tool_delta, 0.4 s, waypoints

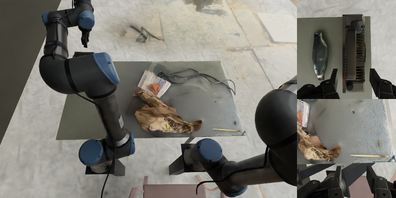R 659 695 366, -56 82 12, 80 57 -18, 41. L -385 723 809, -25 97 -1, -2 0 100, 50. Camera 993, 2 87 49, 100 -2 0

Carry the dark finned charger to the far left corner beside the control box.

R500500499499500500499 L501499497499500500499
